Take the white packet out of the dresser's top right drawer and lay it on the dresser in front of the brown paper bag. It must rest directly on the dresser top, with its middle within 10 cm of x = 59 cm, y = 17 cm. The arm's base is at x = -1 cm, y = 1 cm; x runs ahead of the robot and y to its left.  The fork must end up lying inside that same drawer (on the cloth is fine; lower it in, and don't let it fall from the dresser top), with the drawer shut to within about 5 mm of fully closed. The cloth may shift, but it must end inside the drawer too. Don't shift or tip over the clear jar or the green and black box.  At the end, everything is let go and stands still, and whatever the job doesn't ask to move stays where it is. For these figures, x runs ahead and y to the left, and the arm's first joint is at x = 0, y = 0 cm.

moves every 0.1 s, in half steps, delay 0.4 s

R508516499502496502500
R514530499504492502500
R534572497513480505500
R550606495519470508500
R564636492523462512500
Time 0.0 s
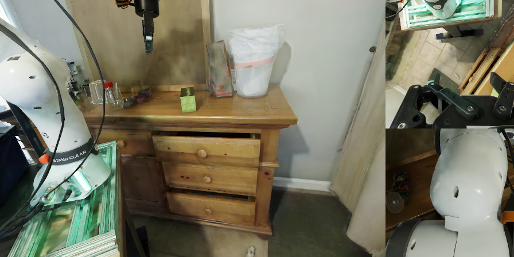C527 R463516419488596476473520594088e376439364

R568652494525458514500
R568658496525456514500
R568658498525456514500
R568656502525454514500
R569656504527454514500
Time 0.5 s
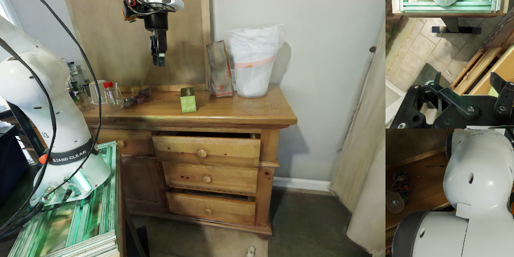C527 R470531418489598483459511591088e381437364

R569654510528454515500
R567652512528456515500
R566652520535458511500
R569652528543462508500
R570652536553466503500
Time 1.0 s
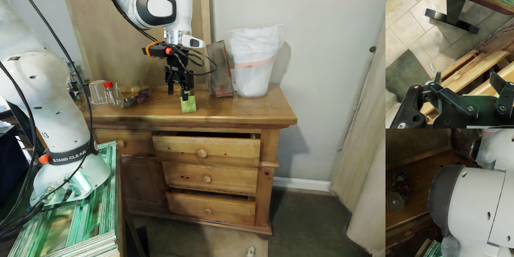C527 R483559416485599495435494576088e401434370

R570652536558468501500
R570650538560470498500
R570648540560470498500
R564632542554474497500
R560618543550478497500
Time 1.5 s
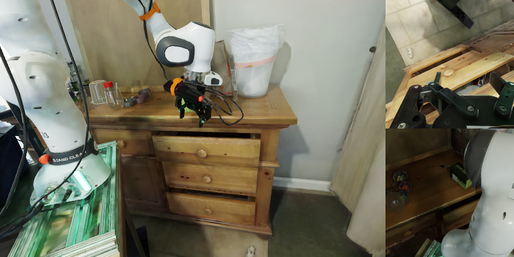C527 R491586420479596516420473554088e429438379

R550586538538484496500
R539560534530488497500
R529528529520494498500
R522508524514496499500
R518494520510498499500
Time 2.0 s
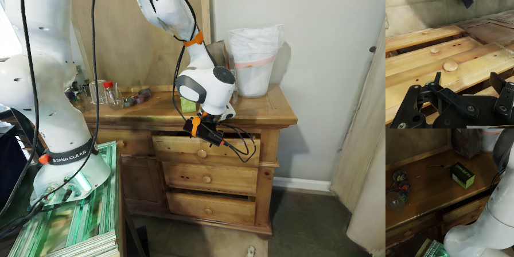C527 R499609424474587542413460529088e456452382

R514490517508500499500
R511490513508500499500
R509492509508500499500
R507494505506500499500
R504496502
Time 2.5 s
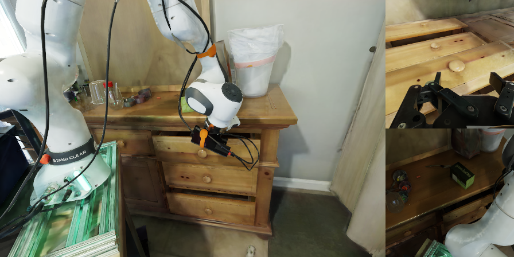C527 R502616426472584547412458522088e464460380

R502500502
hold
hold
hold
hold
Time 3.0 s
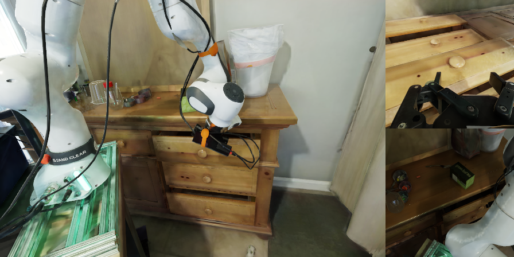C527 R503615427473582550412458521088e464460379

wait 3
R498510504
R495522511
R490542523500500500491
R487562533498500500491
R486576540498500498488
R486584543498500498494
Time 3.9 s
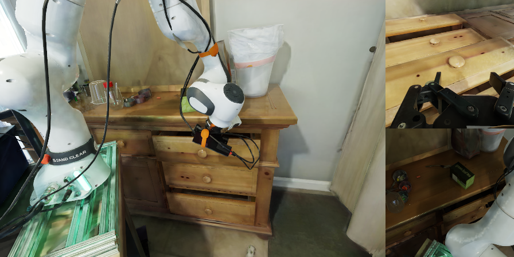C527 R503615428472582550412457521088e465461379

R488584541496498498490
R490580539496498496495
R495566533496500496494
R496554526
R499538516
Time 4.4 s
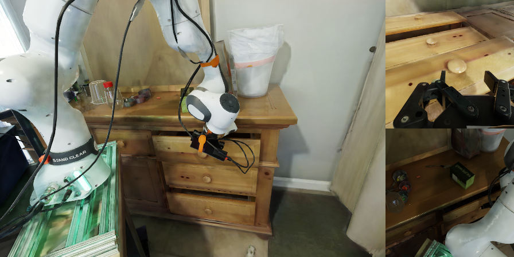C527 R499624434471581551413456520072e470467381

R501528510
R504518504498500496493
R504510502498500496493
R504506500498500496495
R504504498
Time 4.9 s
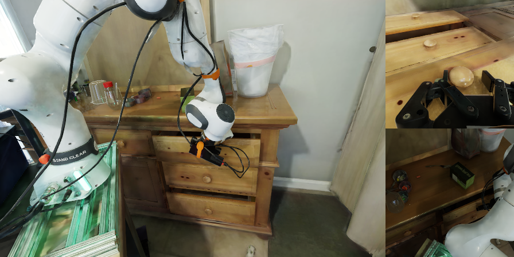C527 R497635440471581551413456520065e475476384

R504504498
R504504498
R502504498
hold
hold
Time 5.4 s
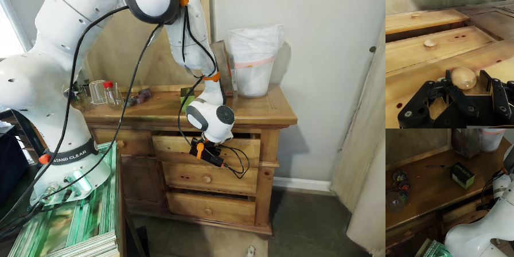C527 R497636441471581551413456520057e476478384

hold
R498500500498498500460
R498500500498498500460
R498500498498498500460
R494498501500498502460
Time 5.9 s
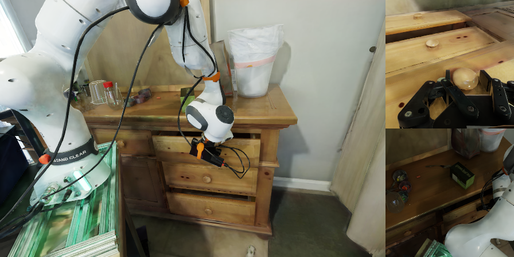C527 R498636440472582551412457521057e476478384

R494498501500498502460
R494498501500498502460
R494498501
R494498501
R494498501
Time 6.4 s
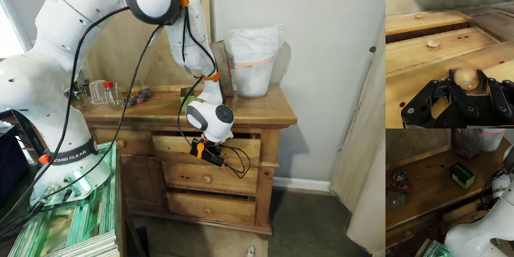C527 R498637440473582550412458521047e476478385

R494498501
R494498501
R494498501
R494498501
R494498501
R494498501
R494498501
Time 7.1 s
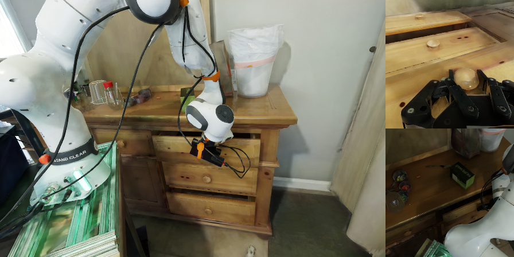C527 R498637440473582550412458521047e476478385

R494498501
R494498501
R494498501
R494498501
R496498500
R496498500
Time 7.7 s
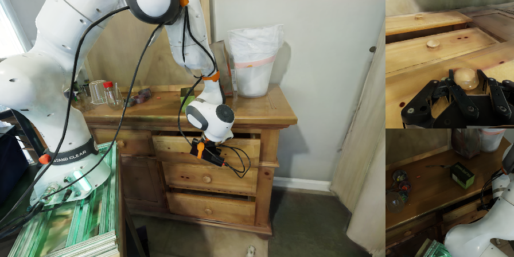C527 R498637440472582550412458521047e476478385

R496498500
R495500492
R495500484
R488500459
R482500433
R475500400
R468500372
R464500355
R462500349
R462500351
R464500355
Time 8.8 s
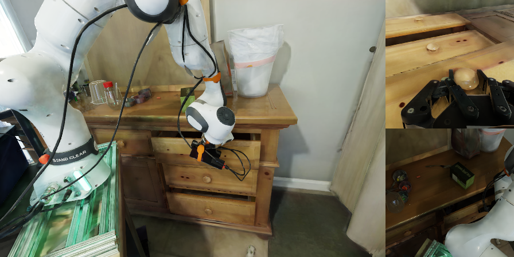C527 R497636435471581550412457519047e476477382

R467500366
R468500376
R474500398
R478500416
R482500433
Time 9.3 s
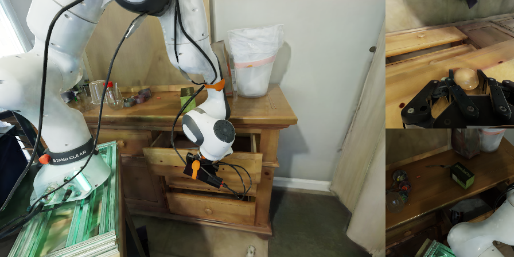C527 R491636412470581551412456519047e476474371

R485500445
R488500459
R491500469
R492500475
R492500477
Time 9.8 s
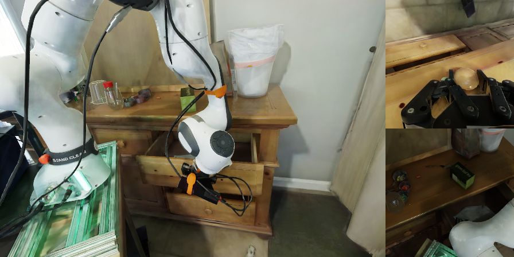C527 R488636398470581551412456519047e475472365

R492500477
R492500477
R492500477
R492500477
R492500477
R492500477
R492500477
R492500477
R492500477
R492500477496502496518
R492500477496502496518
R492500477496502496518
R500500478496504496511
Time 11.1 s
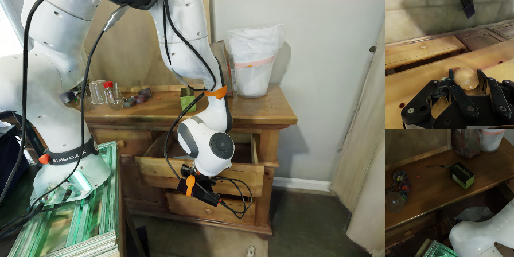C527 R487636396470581551412456519047e474472364

R512498479495504494500
R517498484497504494500
R519498490497502494500
R518500498
R513500505
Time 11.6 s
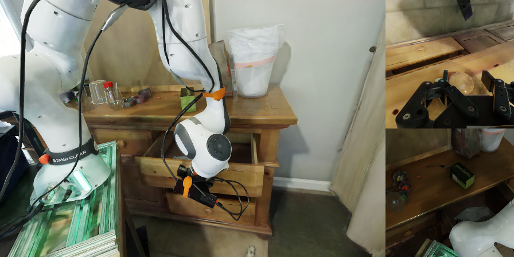C527 R484637395469581551413455519065e474472363

R509502507
R505504508
R505504506
R506494501
R510486497
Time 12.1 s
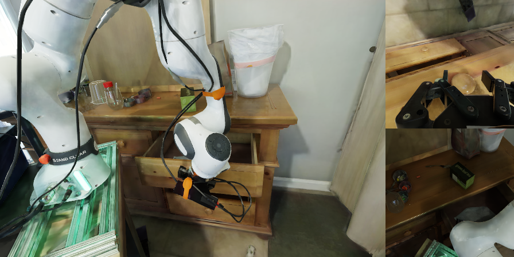C527 R486636392472582550412457520065e474471362

R519460490500502500511
R527434485498502500511
R523400490484496496512
R514372497469490491500
R501354512459484488508
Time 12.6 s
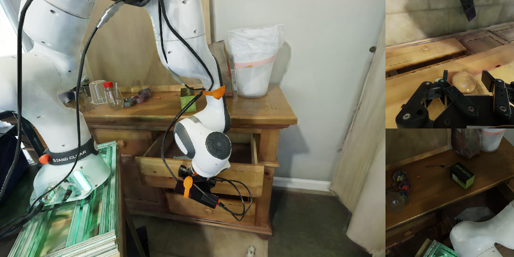C527 R487636393472582550411458520066e472470363

R494346523450482485505
R481360536448484481506
R474378545450488479500
R462412562458494478500
R453442575464500479500
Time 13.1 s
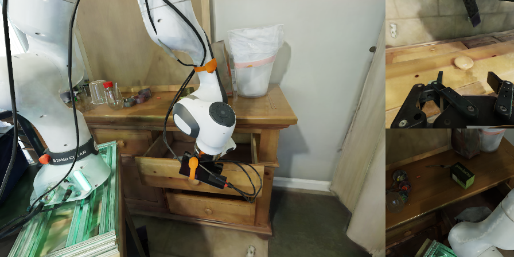C527 R493620392476589538408466521083e462457369

R448470589470502479500
R447490597472504481500
R454500591476504482500
R463504580480506484500
R477504554485506487500
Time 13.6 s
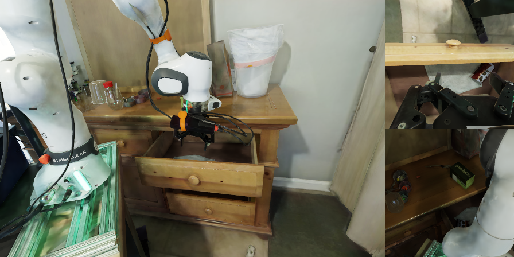C527 R490602405487599510403485520087e439442381

R489504533489506491500
R499504512493504495500
R506506499496504496500
R509506493
R507506493
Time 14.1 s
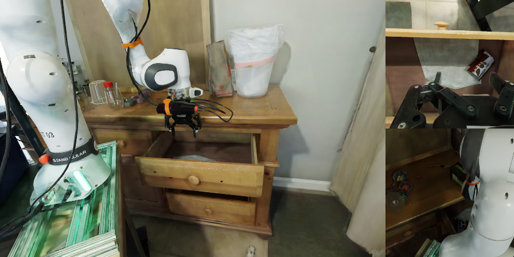C527 R481601422497600498402497521087e433441388

R506506495
R504506496
R504506498
R502506498
R502506500
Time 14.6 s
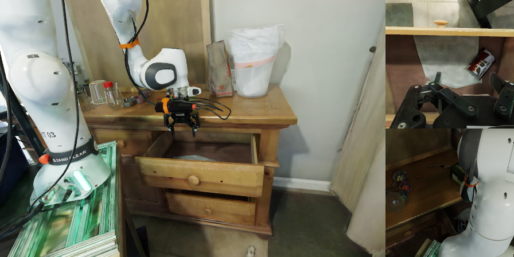C527 R481601423498600497402499522087e432441389

R502504502
R504502502
R504502502
hold
hold
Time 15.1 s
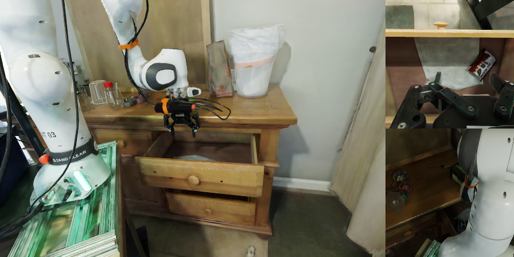C527 R481601423499600495403500523087e433441389

hold
hold
hold
R490508503500508500500
R483518508498516500500
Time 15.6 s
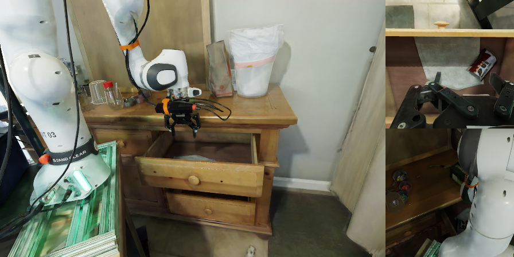C527 R482602423499600495403500523087e433441390

R457542516498536498500
R436564524498552498500
R418584530498566498500
R408596531498574498500
R416604528498568498500
R424608525496556498500
R442612524498536498500
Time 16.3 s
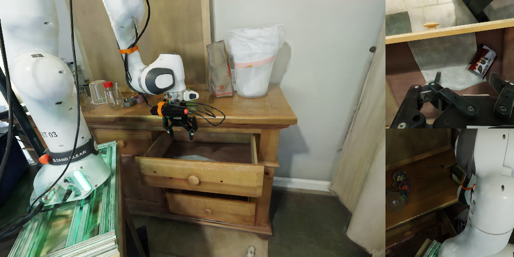C527 R477607426499600495408501540087e435444395

R456614524498522500500
R470612523498512500500
R476610522498508500500
R482598522500506500500
R484586522
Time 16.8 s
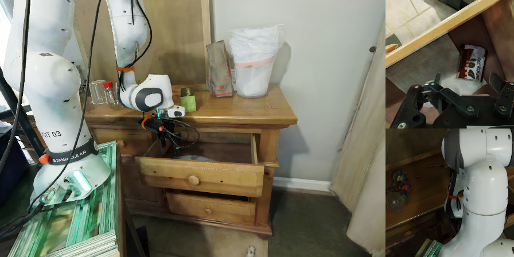C527 R463624431499600494427503568087e439456413

R488564519
R491546515
R495524511
R495510509
R497502506
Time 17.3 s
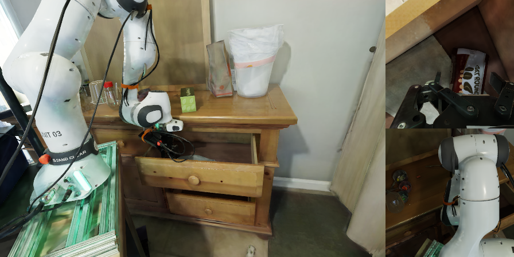C527 R458641434499600494429503570087e445471425

R494498505
R494498503
R494498503
R494498501
R496498500
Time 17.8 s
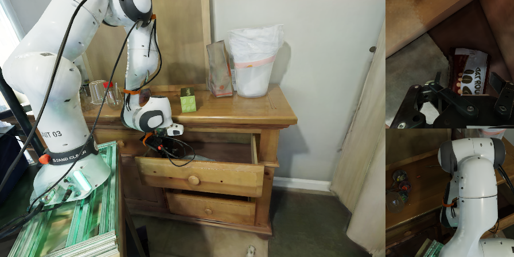C527 R458646436499600494429503570087e447477428

hold
hold
hold
hold
hold
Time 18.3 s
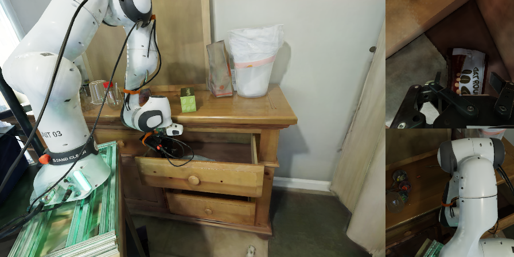C527 R457646436499600494430503572087e446477428

hold
hold
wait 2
R496506500
R492516505500502502500
R492526505
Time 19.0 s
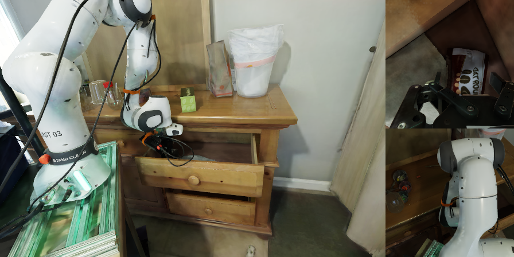C527 R457646436499600494430503571087e446477428

R492536505
R497536506
R501536508
R503532508
R503528510
R503524510
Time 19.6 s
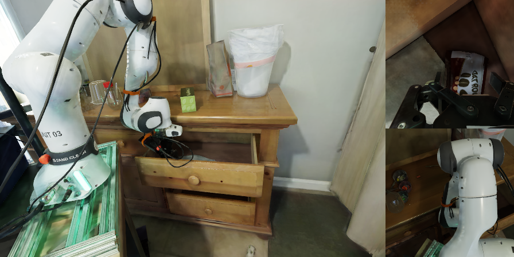C527 R456648436498600494430503571087e447478429

R503522510
R503518508
R503516508
R503514508
R503512508
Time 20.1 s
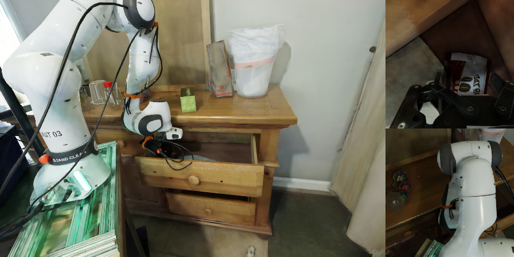C527 R456651436498600493429503571087e448482430

R503512508
R503510508
R503510506
R502508504
R500504502
hold
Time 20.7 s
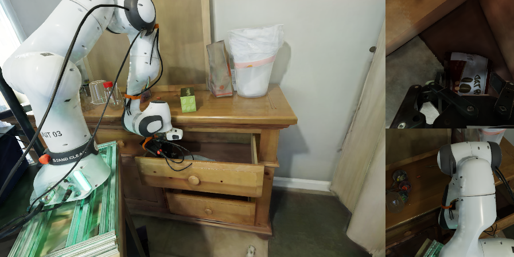C527 R456652436498600494429503571087e448483431

hold
hold
hold
R500500500500500500495
R500500500500500500495
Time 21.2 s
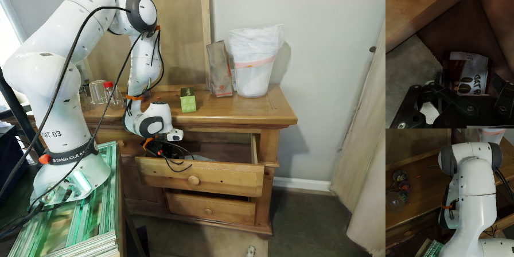C527 R456653437498600494430502572087e449484430

hold
R498502498
R498502498
R498502498
R498502498
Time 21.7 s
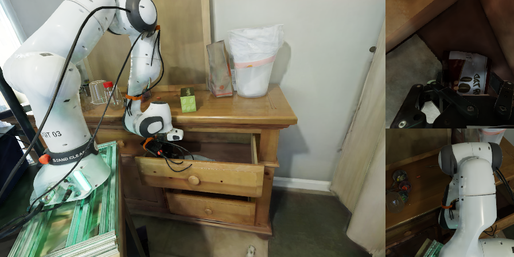C527 R457653437498600495431502572083e449484430

R498502498
R498502498
R498502498
R498502498498500500487
R498502498498500500487
R498502498498500500487
R498502498
R498502498
R498502498
R498502498
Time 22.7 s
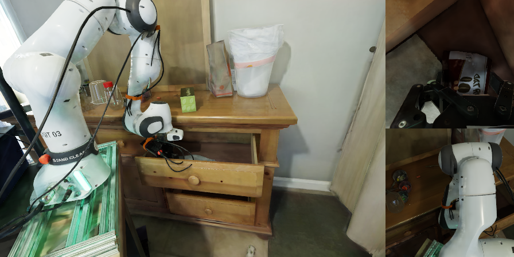C527 R457653437498600495431502572083e449484430

R498502498
R498502498
R498496496
R499490494
R499478492
R501466488
R502454484
R502444482
R504442480
R502442482
R500452482
R499462484
R499468484
R499474486
R499476486
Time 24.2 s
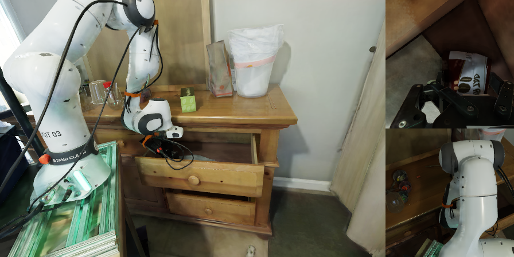C527 R457649436499600496431502573083e448480429

R499476486
R499476490
R499482494
R500488498
R498496498
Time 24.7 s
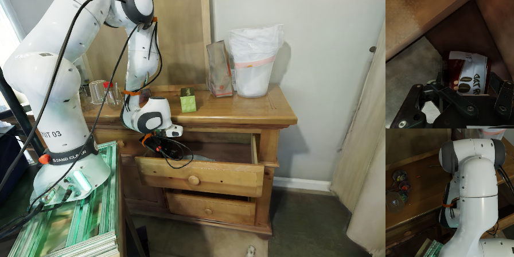C527 R457647435499600495431503573083e448478428

hold
R500506500
R500506502
R502506502
R502506502
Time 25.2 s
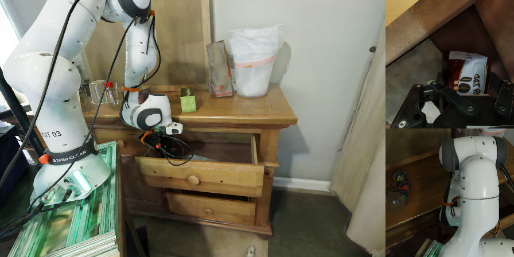C527 R457643434498600494431503572083e447474426

R502506502
R502506502
R500506502
R500506502
R504500502
R508492499
R518468494
R525446488
R537416483
R540390476
R548366473
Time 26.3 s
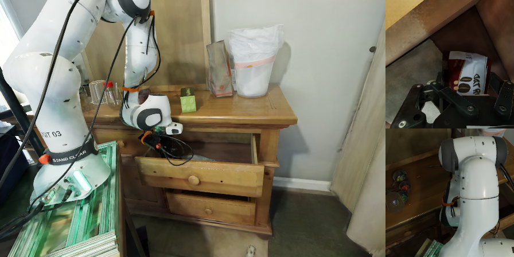C527 R457643434498600494430503572083e446473426

R554352471
R561346460502496504490
R564344452502490504490
R569346439504484504490
R570350433504480504490
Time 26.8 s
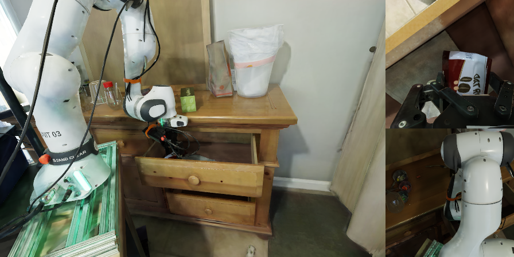C527 R466632432499600493430505572083e444463418

R578354436504474502490
R583360442504470502490
R594364457504466502490
R606370470504462502490
R614382499504460502490
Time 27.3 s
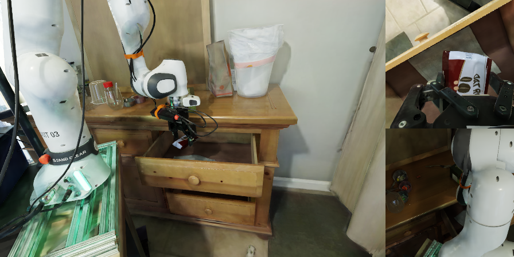C527 R482608424499600493425504566083e436445398

R620396521502460502490
R620416557502460502490
R618434585502460504490
R609458612503464506490
R601478631503466506490
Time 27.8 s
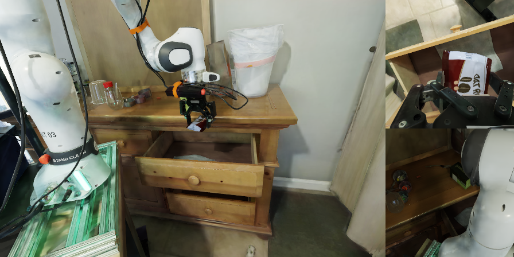C527 R501585418500600495412502547083e429438383

R586500647501470506490
R575514656501474506490
R562528649503478506490
R555536641503480506490
R542560605503488506490
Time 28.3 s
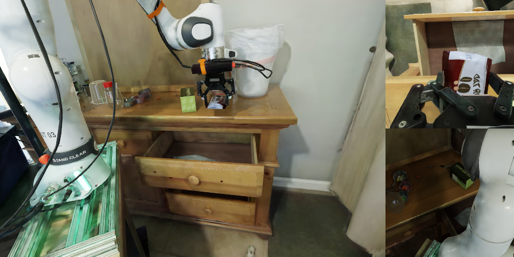C527 R520572433502600496403503525083e433441387

R531580573503494506490
R520584544503498506490
R515578529504500504490
R512554523506500501490
R510536521508500501490
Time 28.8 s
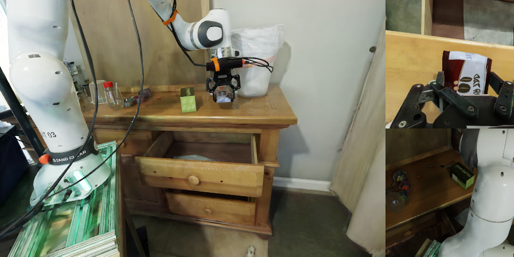C527 R529577455502600495401502511083e444450400

R508516521508502501514
R508504519508502501500
R506502520508502501500
R504502518508502501500
R504502518508502501500
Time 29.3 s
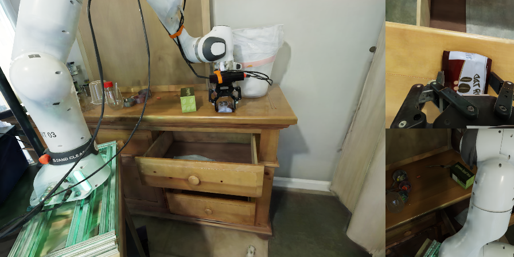C527 R530589457500600493401501510083e450457405

R504502518508502501500
R503502514506502501500
R505502508
R502502504
hold
